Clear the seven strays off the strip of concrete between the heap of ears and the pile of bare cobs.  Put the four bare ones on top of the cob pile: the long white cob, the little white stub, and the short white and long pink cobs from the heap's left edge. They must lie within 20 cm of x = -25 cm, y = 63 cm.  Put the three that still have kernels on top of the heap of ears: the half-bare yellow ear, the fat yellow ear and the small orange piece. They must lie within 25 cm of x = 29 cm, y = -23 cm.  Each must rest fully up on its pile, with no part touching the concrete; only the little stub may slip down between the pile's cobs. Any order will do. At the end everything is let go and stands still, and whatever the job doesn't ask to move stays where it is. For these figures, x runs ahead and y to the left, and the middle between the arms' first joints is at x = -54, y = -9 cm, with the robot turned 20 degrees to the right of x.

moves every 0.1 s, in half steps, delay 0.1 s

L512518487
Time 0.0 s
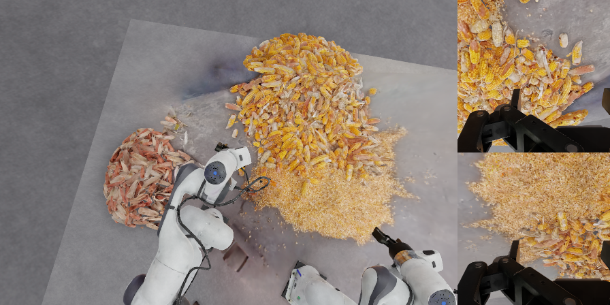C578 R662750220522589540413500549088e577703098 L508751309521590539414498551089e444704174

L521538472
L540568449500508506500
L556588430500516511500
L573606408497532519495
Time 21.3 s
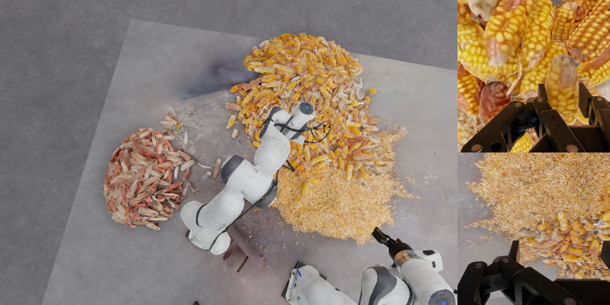C578 R662750220522589540413500549088e577703098 L584824353500600499406500534038e518705270

L498502505
hold
hold
hold
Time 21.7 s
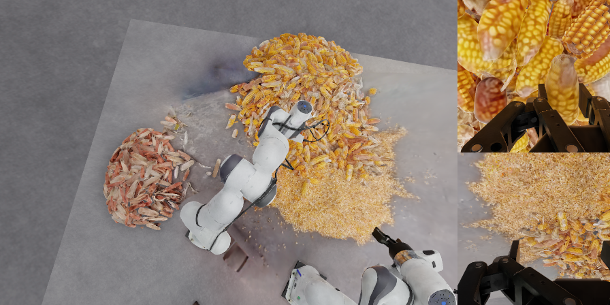C578 R662750220522589540413500549088e577703098 L584825354501600499406501533038e517705271

hold
hold
hold
L499498503501500502516
L499498503501500502516
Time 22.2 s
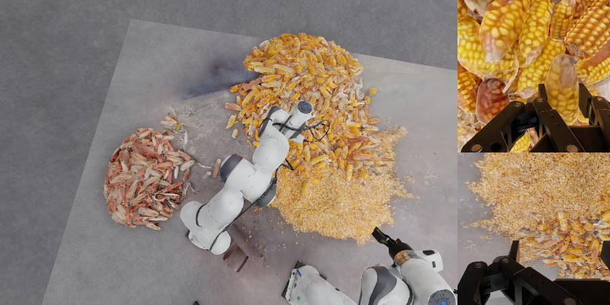C578 R662750220522589540413500549088e577703098 L584825354501600499406501533038e518705271

L499496503501500502516
L496496501501500502512
L496474500
L494452500
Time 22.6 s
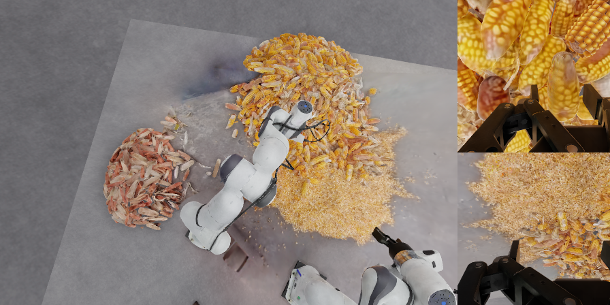C578 R662750220522589540413500549088e577703098 L585824354501600499406501534053e517705271

L457436506
L416424512500502504500
L365432522
L327446525497506503500
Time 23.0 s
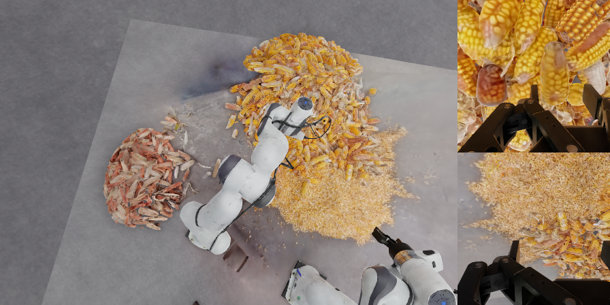C578 R662750220522589540413500549088e577703098 L582818358501600500406501534053e515703270

L304466523497506503500
L299480516497506503500
L305488514498508501506
L314490515500508500506
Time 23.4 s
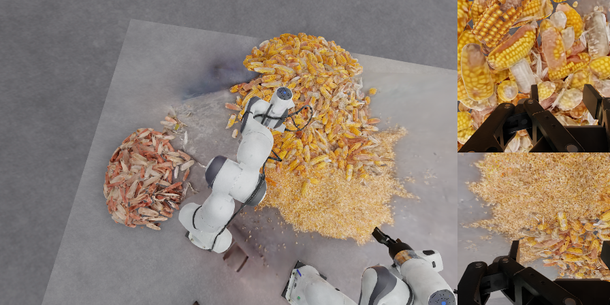C578 R662750220522589540413500549088e577703098 L555813366500600500407500536053e505697270

L320496514500508500507
L323498515500508500500
L329512515499506498500
L336526515499506498500
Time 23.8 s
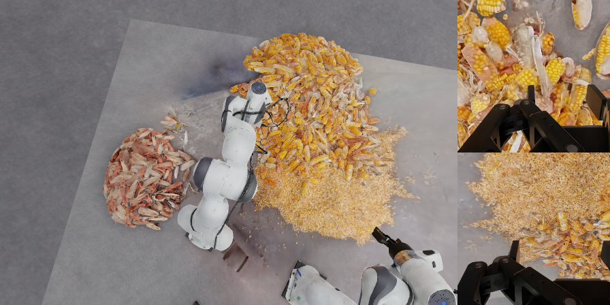C578 R662750220522589540413500549088e577703098 L528814373498600500408499539060e497694271

L367550508
L398570503
L447578496
L480582493
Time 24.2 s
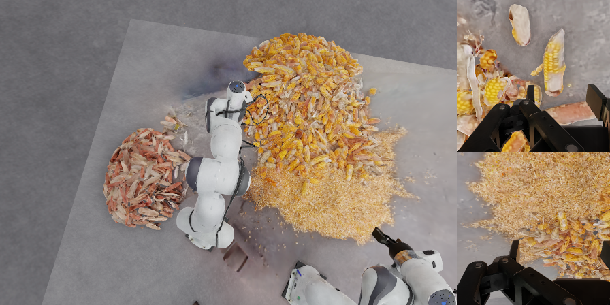C578 R662750220522589540413500549088e577703098 L506820376497600500409498541060e492694274

L503558490
L510532492
L510510492
L508498493500500494500
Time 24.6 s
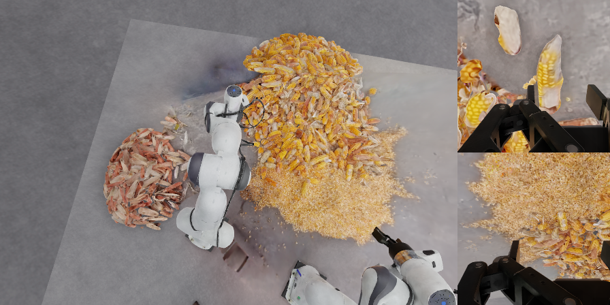C578 R662750220522589540413500549088e577703098 L504829376497600499409497542060e492698278

L508494493500500494500
L508494493500500494500
L506494493
L503494492
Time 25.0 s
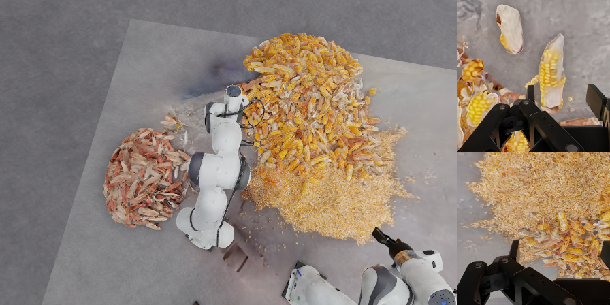C578 R662750220522589540413500549088e577703098 L504829376498600499409499542060e492698278

L501496493
L500496494
L499496492
L497498493
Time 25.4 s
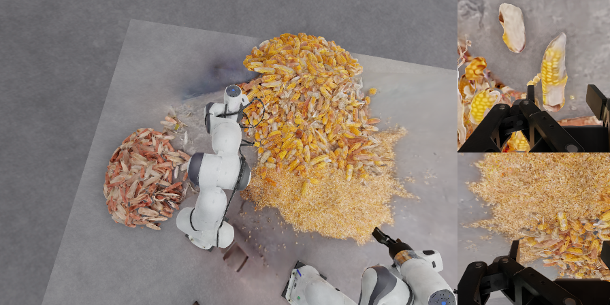C578 R662750220522589540413500549088e577703098 L505829376499600500409500542060e492697278

L497500493
L499500496
hold
hold
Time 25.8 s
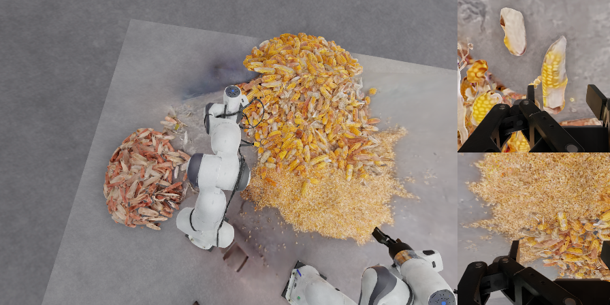C578 R662750220522589540413500549088e577703098 L505828375500600499409500542060e492697277

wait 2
L503522507
L504544516
L504564516
L502582514
L500580511
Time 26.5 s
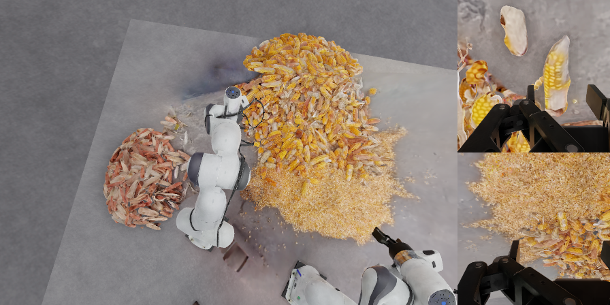C578 R662750220522589540413500549088e577703098 L505832375500600500409500542060e492698279

L499572507
L501548508500500500484
L502528510500500500484
L503514512500500500484
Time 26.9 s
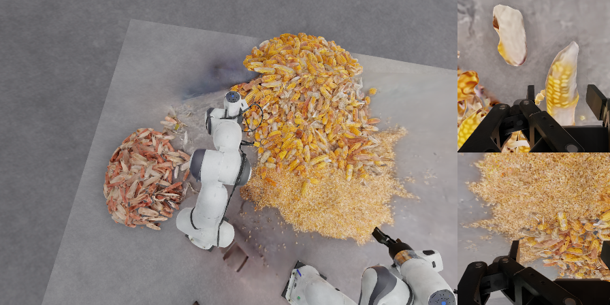C578 R662750220522589540413500549088e577703098 L505840374500600500409500542053e493702282

L503510512
L501510513
L501510513
L501510513
L502510510
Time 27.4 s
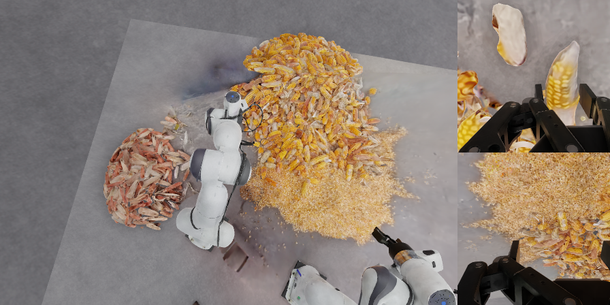C578 R662750220522589540413500549088e577703098 L505841375500600500409500542044e493702283

L501508508
L501506504
hold
L500498500498500501460
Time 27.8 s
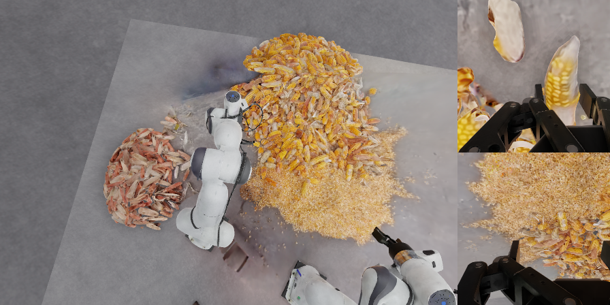C578 R662750220522589540413500549088e577703098 L505842376500600500409500542044e494704284

L499496498500500500460
L499496496498500501460
L498496494498500501466
L498478494498500501466
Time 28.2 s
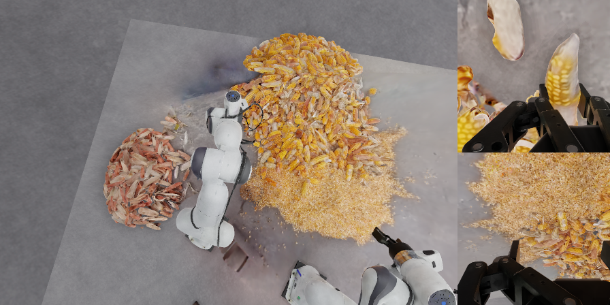C578 R662750220522589540413500549088e577703098 L505842376500600500409500542035e494704284

L499460496500500500466
L503426497
L504396494500496500490
L528364489501482502490
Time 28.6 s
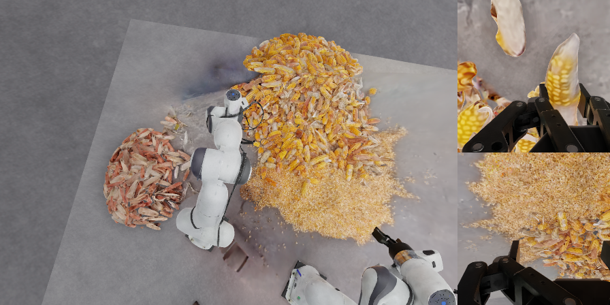C578 R662750220522589540413500549088e577703098 L506839377501600499409501542035e494702283

L550346484503468501490
L595360479503450501490
L630380474503438503490
L655422472503426503490
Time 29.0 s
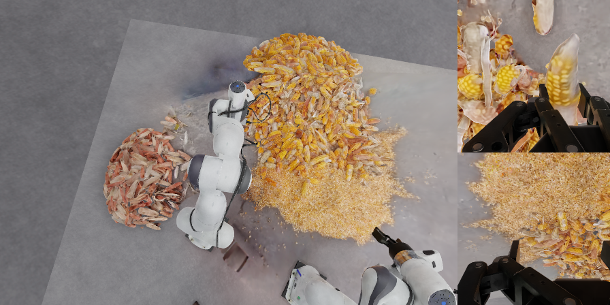C578 R662750220522589540413500549088e577703098 L516819377504600500404504527035e494695275

L664456475503420503490
L664482479503414501490
L660496485503412501490
L659502492502410499490
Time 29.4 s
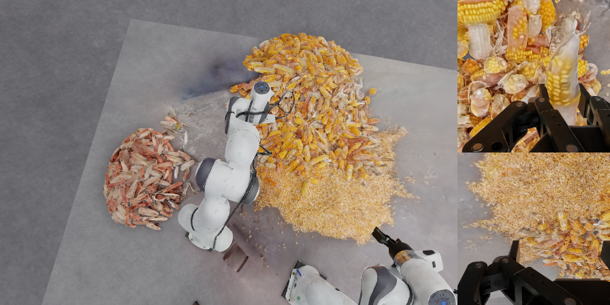C578 R662750220522589540413500549088e577703098 L543810371506600502401506487035e501694269

L663506497503410497490
L669508501502410495490
L675510501500412496490
L669516503500422496490
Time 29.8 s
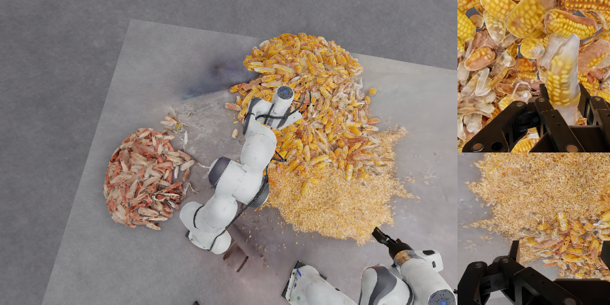C578 R662750220522589540413500549088e577703098 L568810368507600505417509446035e511699269

L662520506501430497490
L636534510501446497490
L612544515502456499490
L570550519503470501490
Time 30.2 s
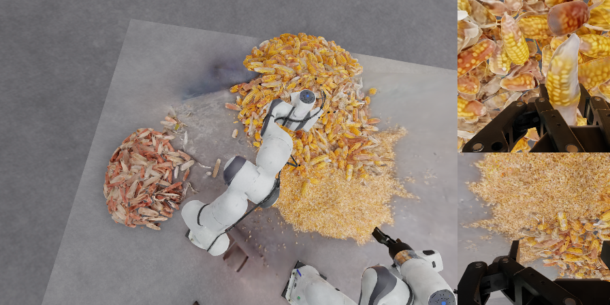C578 R662750220522589540413500549088e577703098 L592813365509599506438510422035e521707270

L537552522503480501490
L515542520503486503490
L503532518503490503490
L502520516504492500490
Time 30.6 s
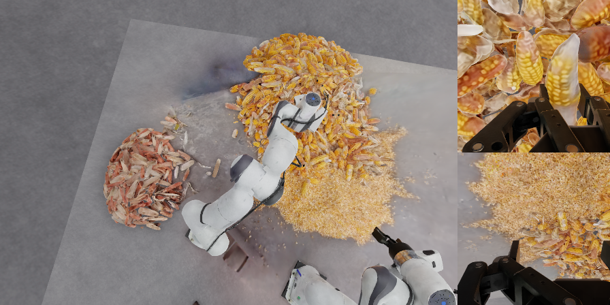C578 R662750220522589540413500549088e577703098 L599821366508599506445509417035e527715273

L503516514504494500490
L503514512504494500490
L503514512504494500490
L503512512504494500490
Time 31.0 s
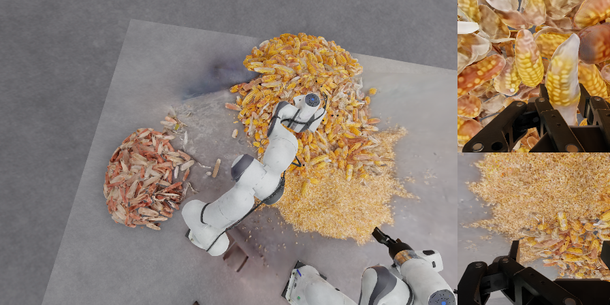C578 R662750220522589540413500549088e577703098 L599824366508600506445509417035e527717273

L503512514504494500490
L503510514506494500490
L505510513506494500490
L504508511504494500490
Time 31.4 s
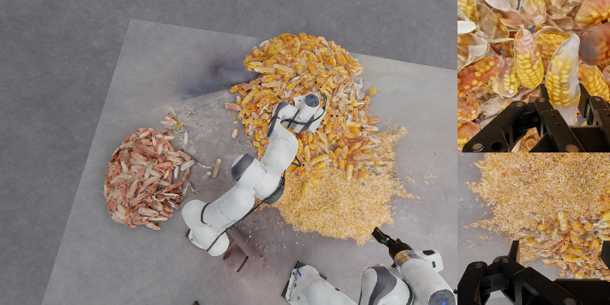C578 R662750220522589540413500549088e577703098 L599825367508600506445509417035e528718274

L504506509504494500490
L504504509504494500490
L502502510504494500490
L504502509504494500490
L504502509504494500490
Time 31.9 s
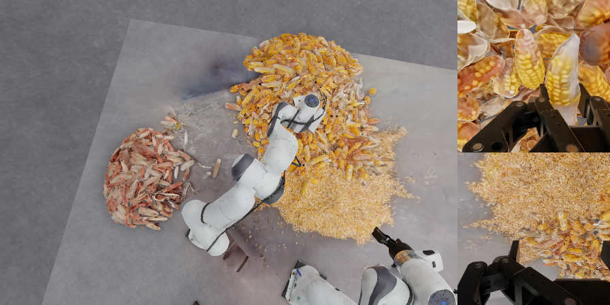C578 R662750220522589540413500549088e577703098 L599826367508600506446509417035e528718274

L502502510504496500490
L501502508
L500502504
hold
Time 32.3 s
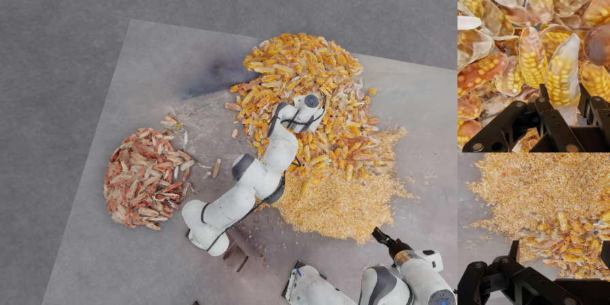C578 R662750220522589540413500549088e577703098 L599826368508599508447511416035e528718274

hold
hold
hold
hold
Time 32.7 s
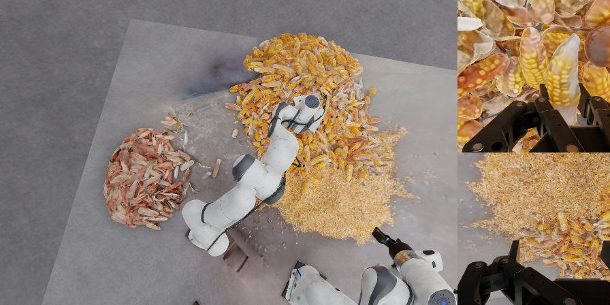C578 R662750220522589540413500549088e577703098 L600826368508599508447511416035e529719273

L498498501500500500516
L500498500500500500516
L499496498500500500516
L499496498500500500511
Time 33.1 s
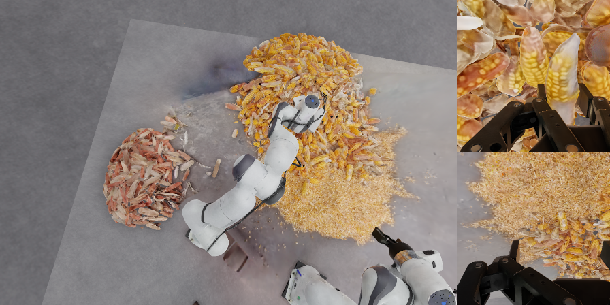C578 R662750220522589540413500549088e577703098 L599826368508599508448511416045e529719273

L495472493
L492448490
L450430483499510503500
L407418473498520505500
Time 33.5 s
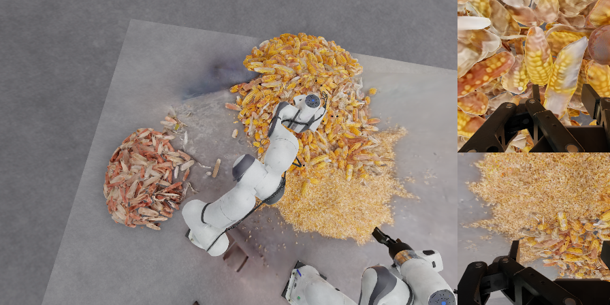C578 R662750220522589540413500549088e577703098 L600823369509599510448513416051e528717273

L350430459495540509500
L309446448494556511500
L286466440494572513500
L282480435496580512500
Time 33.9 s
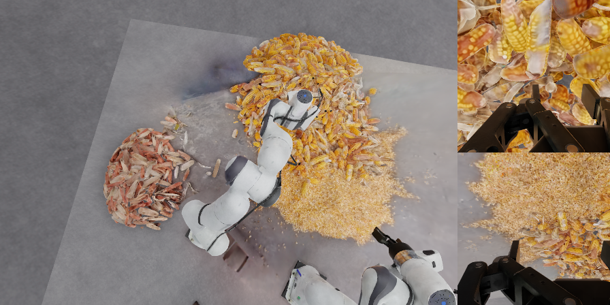C578 R662750220522589540413500549088e577703098 L583815369507599508433510426051e520707270

L289488432496588510505
L298492428496594510505
L304492430495596509507
L307492433497594508500
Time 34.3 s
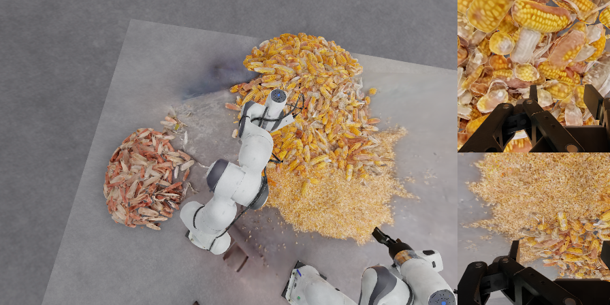C578 R662750220522589540413500549088e577703098 L552814366503600504409504459055e506695267

L310504436496590506500
L315516437498584505500
L345542442497572503500
L376562449497560503500
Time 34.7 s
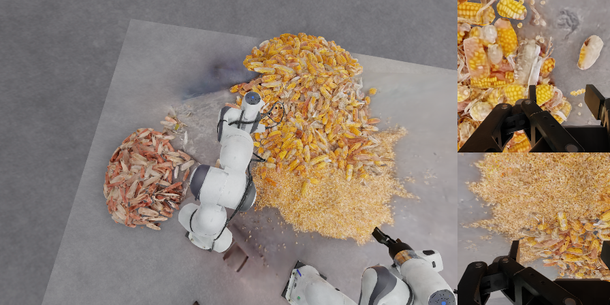C578 R662750220522589540413500549088e577703098 L523816361501600501400501500057e495689264

L427570458499542503500
L468570468499528503500
L495550478500518500500
L507530484500512500500
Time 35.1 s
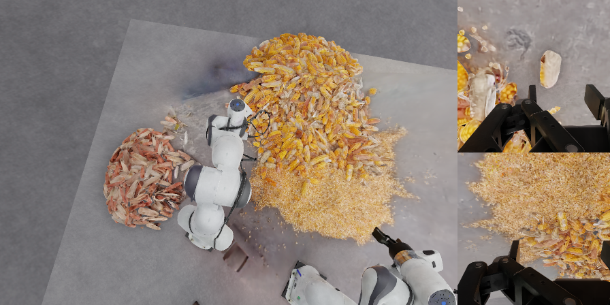C578 R662750220522589540413500549088e577703098 L509826357499600500402500517057e492688265

L506514489500510500500
L504504490499508498500
L503498490499508498500
L501498491499508498500
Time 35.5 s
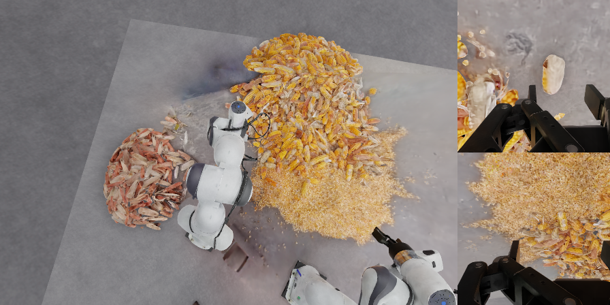C578 R662750220522589540413500549088e577703098 L510829356499600500402499519057e493689266

L501498491499506498500
L499498492
L500498494
L500496494
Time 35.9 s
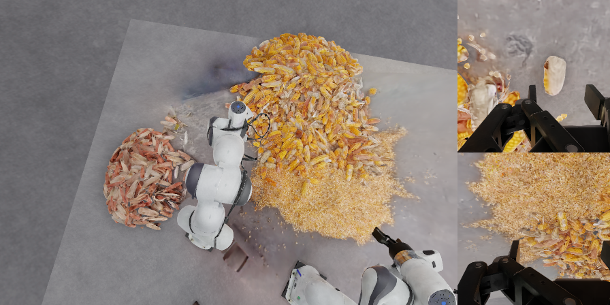C578 R662750220522589540413500549088e577703098 L510829356500600499402500522057e492689267

L500496494
L500494496
L499494496
L499494498
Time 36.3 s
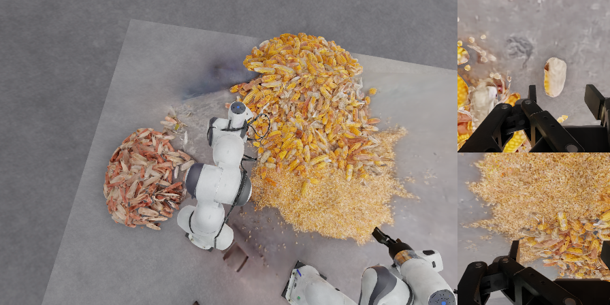C578 R662750220522589540413500549088e577703098 L510829355500600499403500522057e492689266

hold
hold
hold
hold
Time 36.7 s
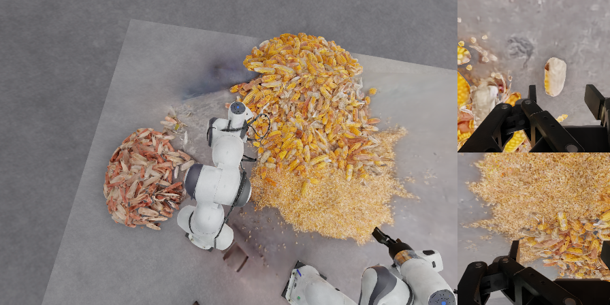C578 R662750220522589540413500549088e577703098 L510828355500600499402500522057e492689266

hold
L500524504
L499546509
L499568509
L502584510
L503582507
L504572505
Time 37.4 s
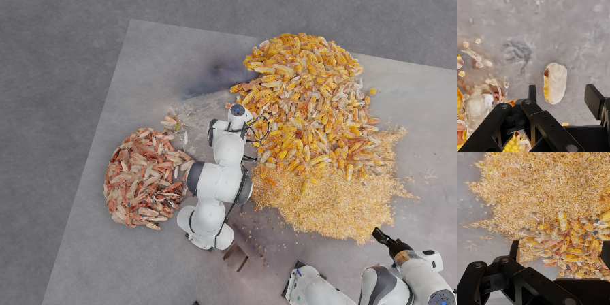C578 R662750220522589540413500549088e577703098 L509834355499600500403499523057e493691269

L505550507499498498483
L506530509501498497483
L506518510500498496483
L508512510
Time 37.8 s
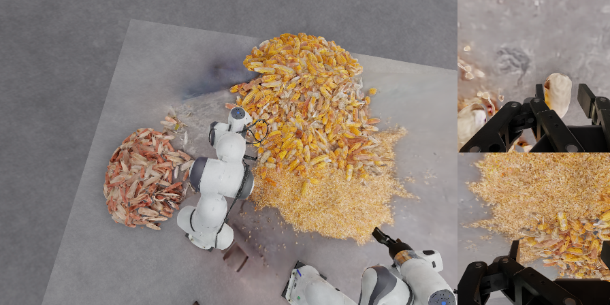C578 R662750220522589540413500549088e577703098 L509840354498600500403498523042e495694272

L508512510
L508512510
L507512508
L506512509
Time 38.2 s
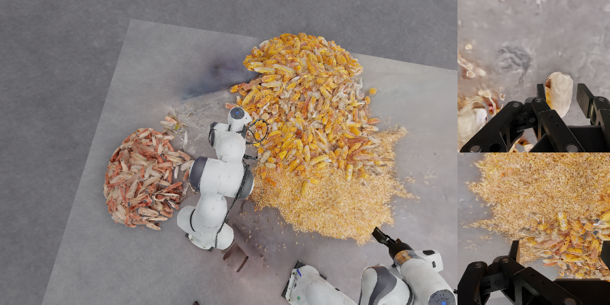C578 R662750220522589540413500549088e577703098 L509841354499600500403500523040e495694272

L504510509
L503506507
L502502506
L501500502500500500460
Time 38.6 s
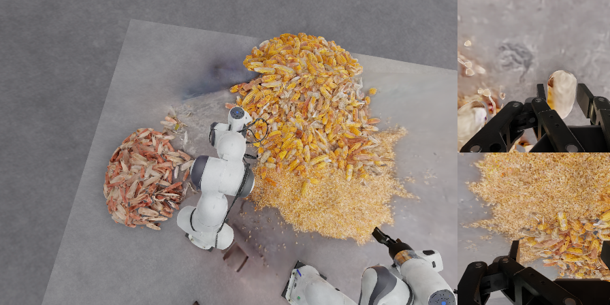C578 R662750220522589540413500549088e577703098 L510842355500600500403500522040e495695274

L499496498500500500460
L499496498500500500461
L499496496500500500473
L499478496500500500473
